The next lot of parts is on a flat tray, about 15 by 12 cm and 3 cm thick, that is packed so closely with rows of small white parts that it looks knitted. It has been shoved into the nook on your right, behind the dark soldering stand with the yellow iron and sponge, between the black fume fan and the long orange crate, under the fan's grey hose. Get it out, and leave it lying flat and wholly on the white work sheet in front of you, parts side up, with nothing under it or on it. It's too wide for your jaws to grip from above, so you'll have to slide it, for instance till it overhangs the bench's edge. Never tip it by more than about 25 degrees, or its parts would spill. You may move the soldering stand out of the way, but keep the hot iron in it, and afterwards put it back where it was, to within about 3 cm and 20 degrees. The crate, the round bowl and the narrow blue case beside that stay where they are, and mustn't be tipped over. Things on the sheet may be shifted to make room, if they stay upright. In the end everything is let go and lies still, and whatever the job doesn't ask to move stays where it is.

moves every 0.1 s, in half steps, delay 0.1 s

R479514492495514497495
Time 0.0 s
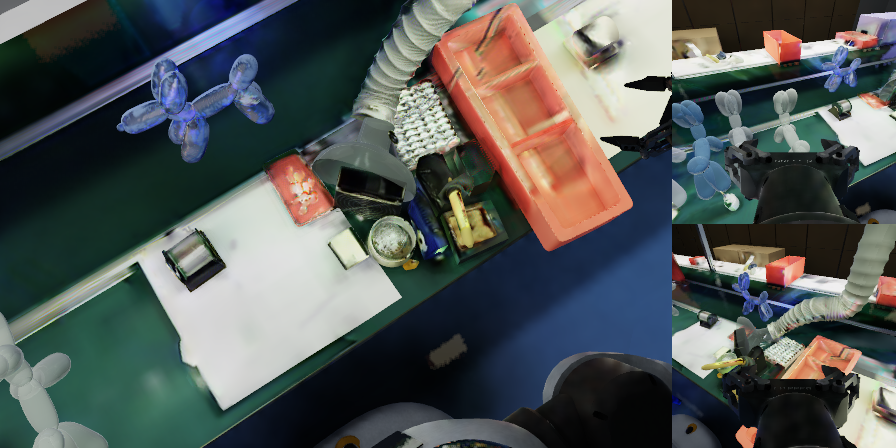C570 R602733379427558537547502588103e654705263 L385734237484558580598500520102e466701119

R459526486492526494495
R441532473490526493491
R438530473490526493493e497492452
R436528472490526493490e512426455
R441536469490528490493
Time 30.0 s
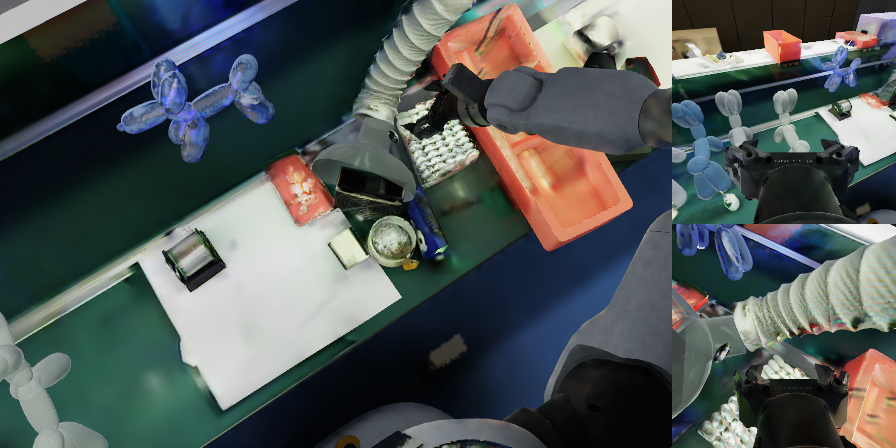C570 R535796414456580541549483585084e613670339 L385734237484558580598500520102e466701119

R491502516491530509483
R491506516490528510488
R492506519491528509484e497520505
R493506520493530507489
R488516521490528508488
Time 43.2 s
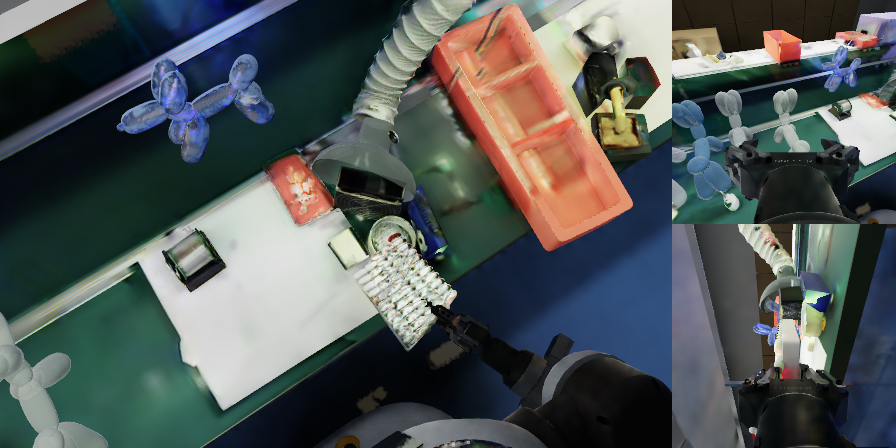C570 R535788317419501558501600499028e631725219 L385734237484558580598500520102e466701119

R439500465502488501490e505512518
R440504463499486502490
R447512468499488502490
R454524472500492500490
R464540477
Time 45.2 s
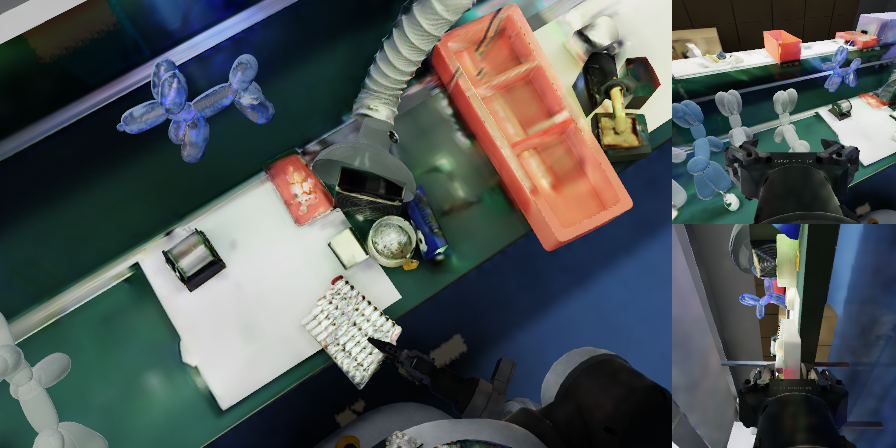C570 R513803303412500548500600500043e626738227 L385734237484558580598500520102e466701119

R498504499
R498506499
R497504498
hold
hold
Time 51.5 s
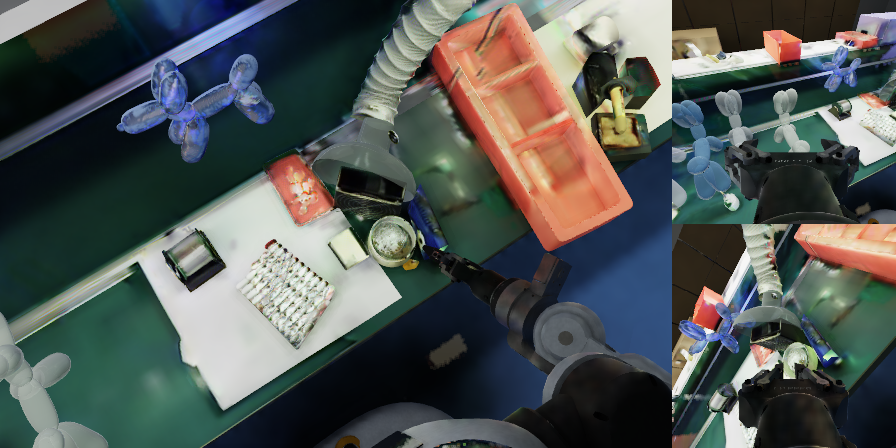C570 R539778339447560561571570493018e644715233 L385734237484558580598500520102e466701119

R551472538508502481500
R551474538508502481505
R551476538508504481500
R550478540506502485505
R550478540503500485500
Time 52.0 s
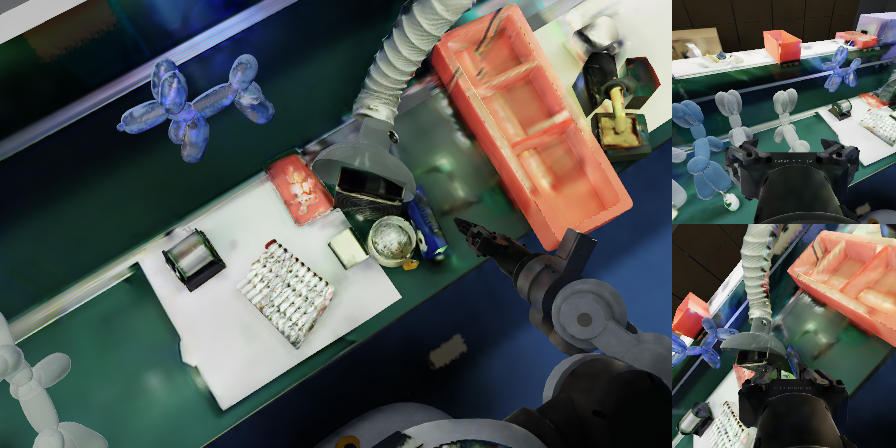C570 R552772349459563566581558495024e647712235 L385734237484558580598500520102e466701119

R556482542502502484505
R555484544498502486500
R554486545498502486505
R555482551500502486500
R554484548499502487505
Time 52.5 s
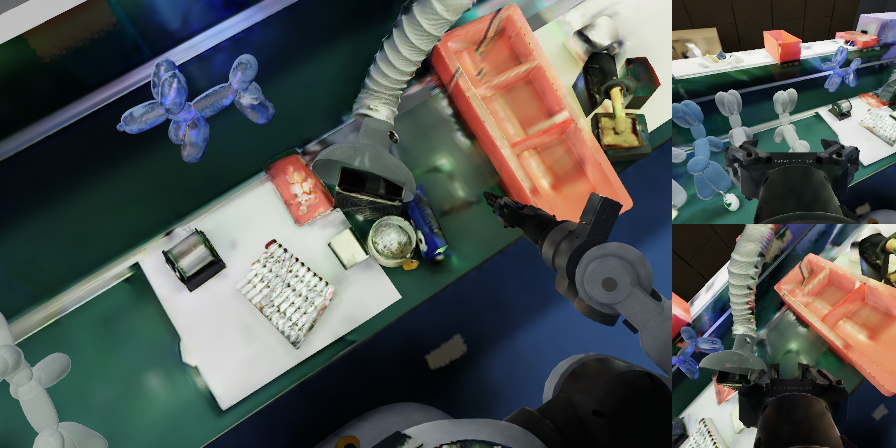C570 R565768359468568566587549493030e649711240 L385734237484558580598500520102e466701119

R555486551499502487500
R555488551498502486505
R555488551498502486500e520468548
R555488551499502487505e520460548
R557492547498502486500
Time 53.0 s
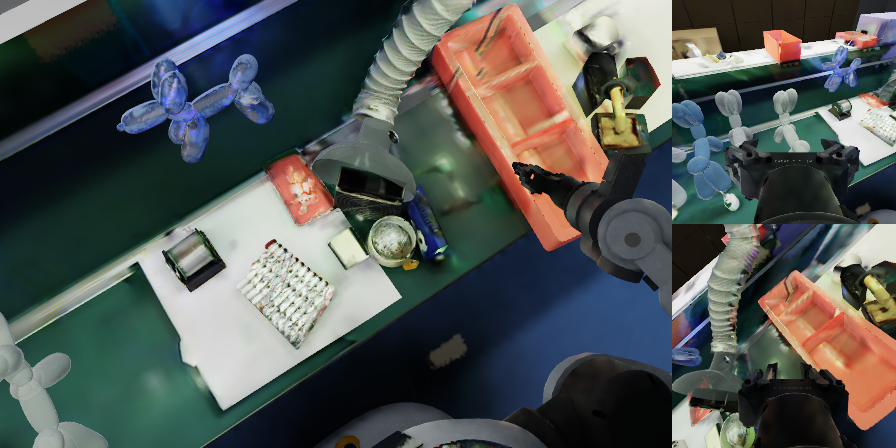C570 R579765372477573564592538490037e653707251 L385734237484558580598500520102e466701119

R557494547496502485505
R556492549498502486500
R554490548498502486506e512458542
R554490548496502488500e512450545
R555492546498502486505
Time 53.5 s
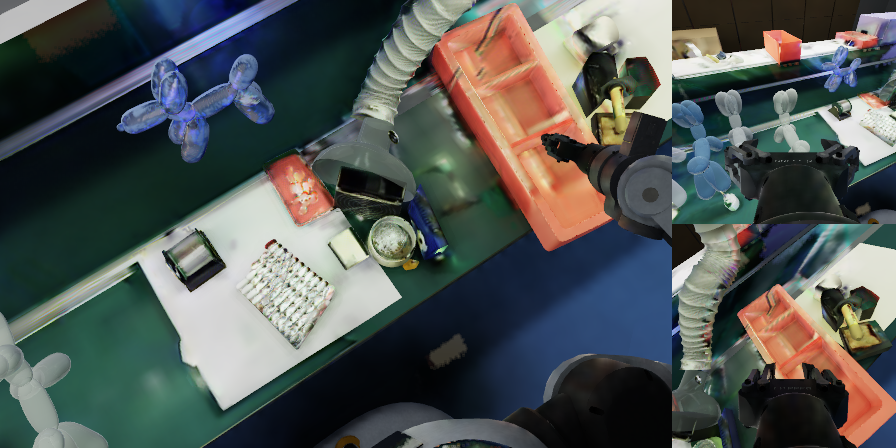C570 R592763382486577563595527487043e655701261 L385734237484558580598500520102e466701119

R557494547498502486500
R555492546496502488505
R557492547496502488500e502460543
R554492548498502486506e502454546
R555494546496502485500
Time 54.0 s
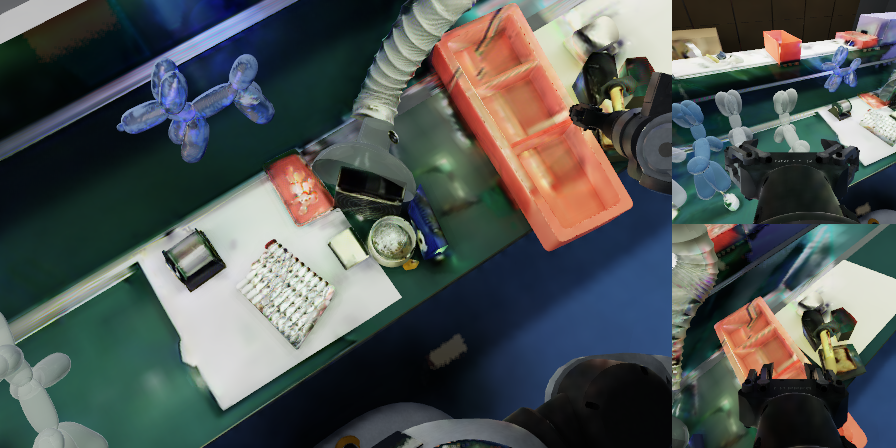C570 R607761396497580560598515485051e656693272 L385734237484558580598500520102e466701119

R555500544495502487505
R555506544496504488500
R551516536494504491500e496472537
R540522526495504494500e494470533
R537520521495504494500
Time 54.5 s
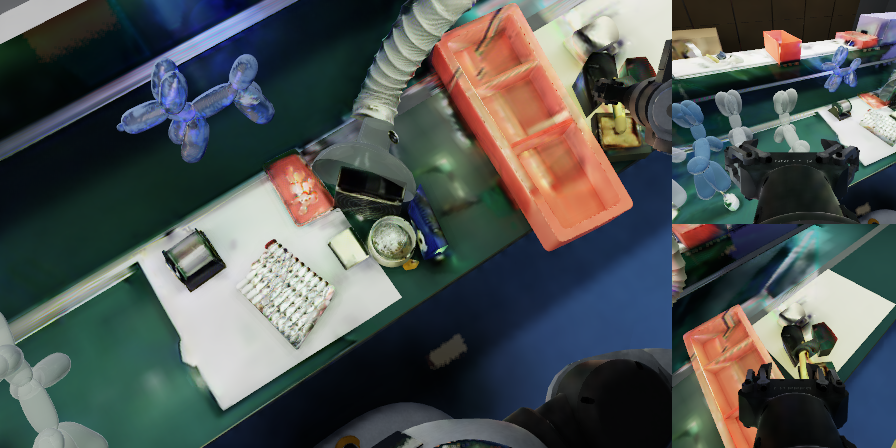C570 R619762406507582557598505482056e655687282 L385734237484558580598500520102e466701119

R520512509
R514508508
R514512508497500498500
R517516507
R513514506
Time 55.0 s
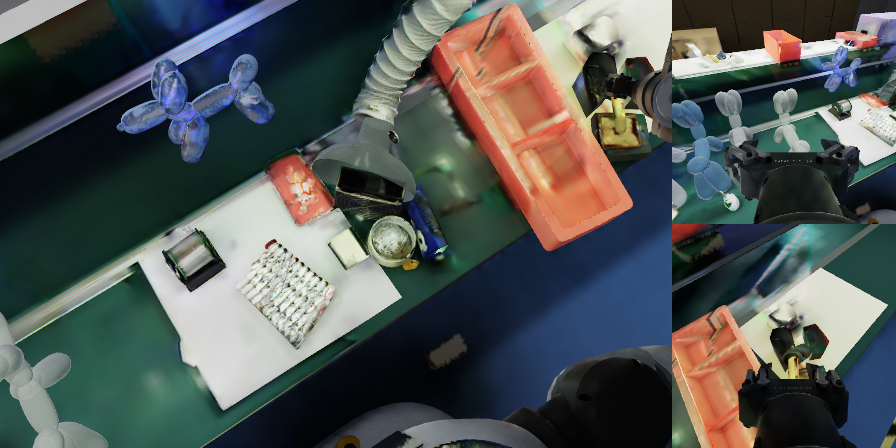C570 R625765409510583555598502480056e655685286 L385734237484558580598500520102e466701119

R512512504497502498500
R509510504
R507508505
R509510501
R509510501497500498500
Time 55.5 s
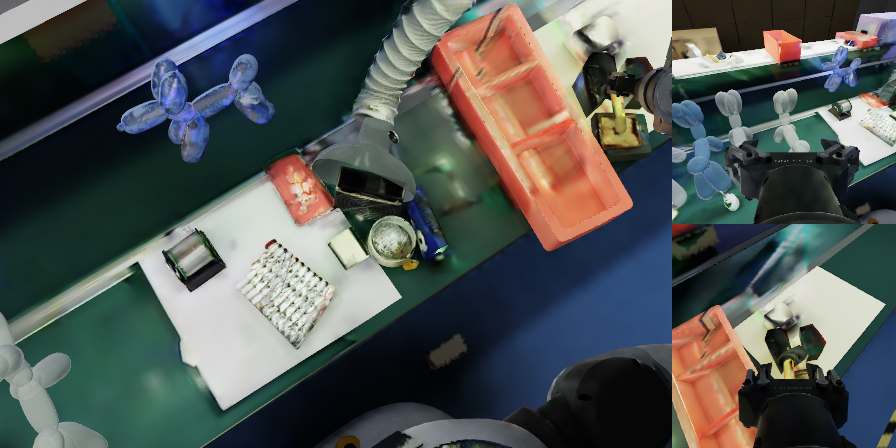C570 R627767411511583554598501479056e654685288 L385734237484558580598500520102e466701119

R504506501
hold
hold
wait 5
R502522514
R504542530
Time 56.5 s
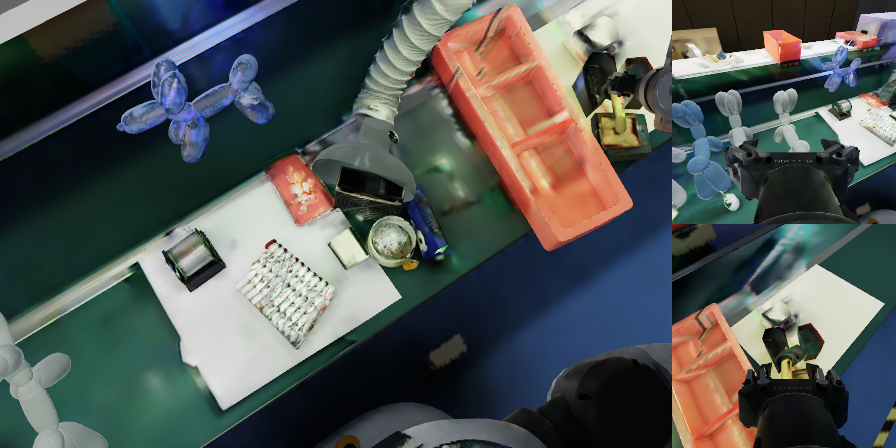C570 R628769411512584553598500479056e654685289 L385734237484558580598500520102e466701119

R506548529
R509542526
R508534520
R507528515
R505518511
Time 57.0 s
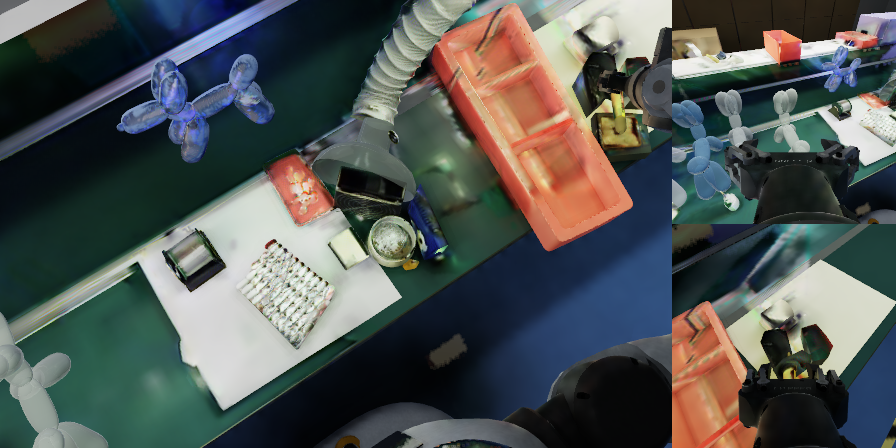C570 R629778418511584553598500479056e651684297 L385734237484558580598500520102e466701119

R504512505
R502506504500498500460
R502502501500498500460
R503500500500500500460
R501500498500500500469
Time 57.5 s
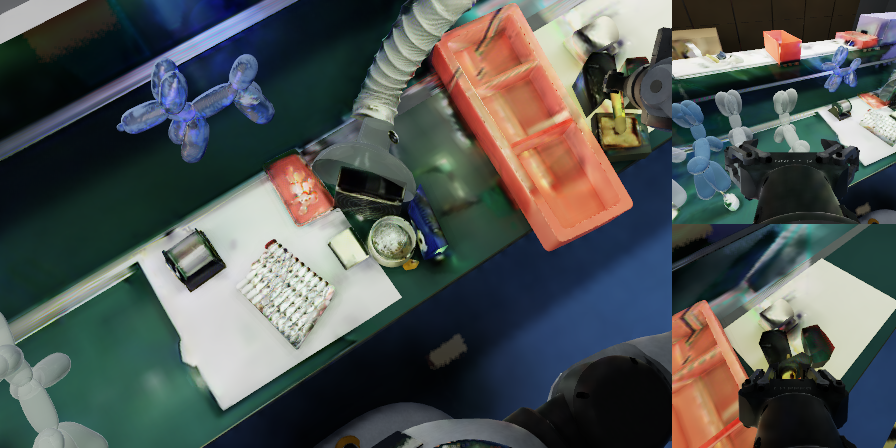C570 R629780419511584553598500479033e650684299 L385734237484558580598500520102e466701119

R501502498500500500469
R500500500500500500469
R500490500
R500478500
R499442502
R497408508
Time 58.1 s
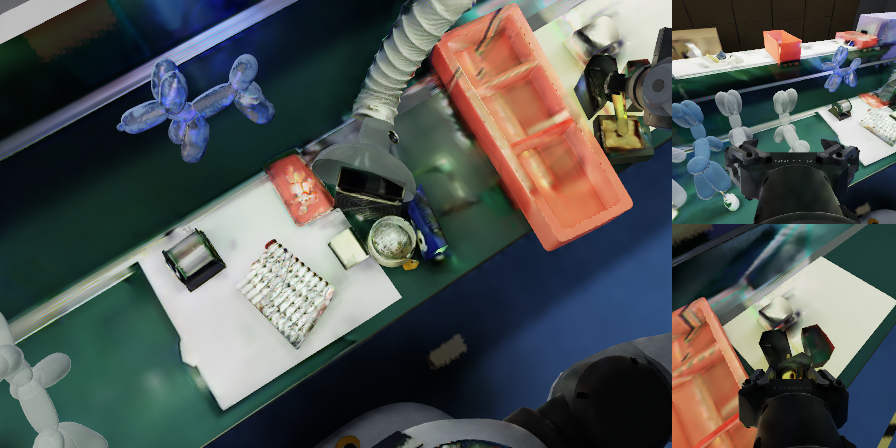C570 R630779417512585551598499479033e650684298 L385734237484558580598500520102e466701119

R493388517506500502490
R492386514506500502490
R494414513506500502490
R495444511
R500478503
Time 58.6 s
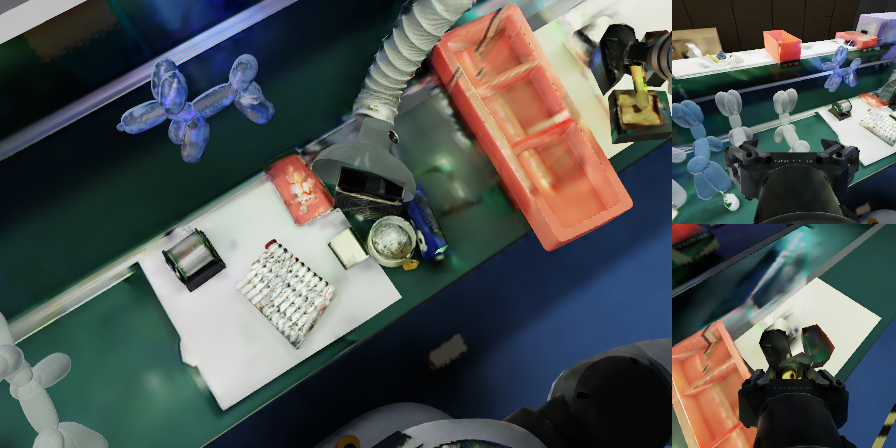C570 R629758419511584553598500479033e652684294 L385734237484558580598500520102e466701119

R500488503
R499494504
R498492506
R498490506
R498490506
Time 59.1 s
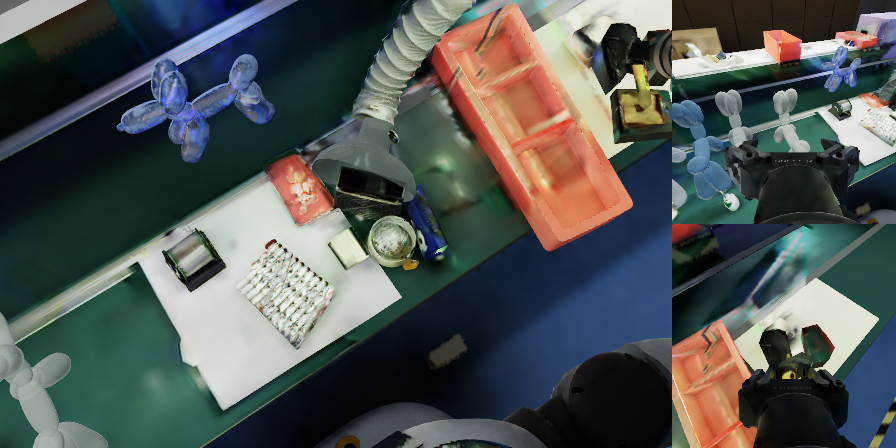C570 R629756418512584552598499479033e652682294 L385734237484558580598500520102e466701119

R499494504
R500496503
R500496503
R478498487502498501490
R455500471500496500490
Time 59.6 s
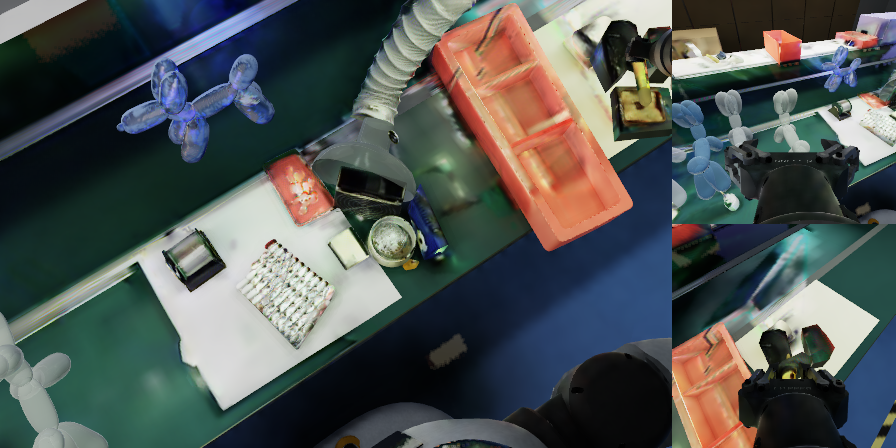C570 R629755419512584553598500479033e652682293 L385734237484558580598500520102e466701119

R438504459497492500490
R437502461500492500490e504516483
R442502461500492500490e504518483
R436500462500492503490
R437500461500492500490
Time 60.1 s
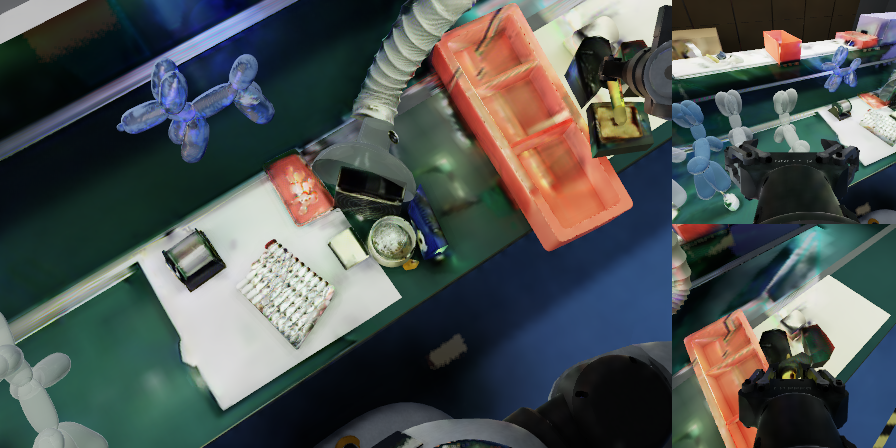C570 R617755410509584553599499484033e653683290 L385734237484558580598500520102e466701119

R441500459500492500490
R440502460500492500490
R440502460500492500490
R440504460497492500490
R441504459497494500490
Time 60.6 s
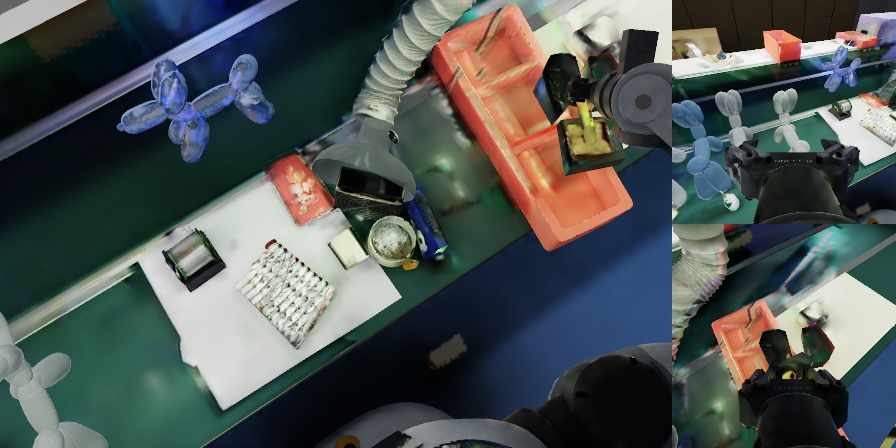C570 R601755400505584554600500490033e654684289 L385734237484558580598500520102e466701119

R442502461500494500490
R437504458500490500490e498510506
R438506456498490499490e497510508
R437502461500492500490
R437500461500492500490
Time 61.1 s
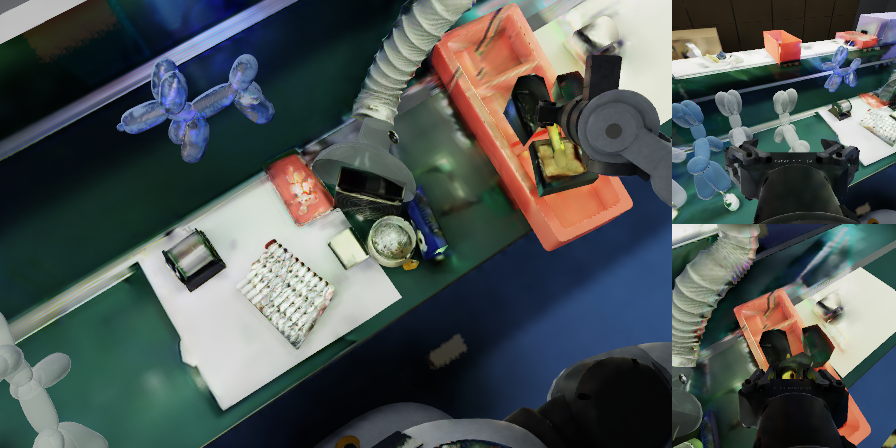C570 R587755391503584554600500495033e653685290 L385734237484558580598500520102e466701119

R438502459498492499490
R438502459500492500490
R438502459500492500490
R439504457498492499490
R439504457497490500490
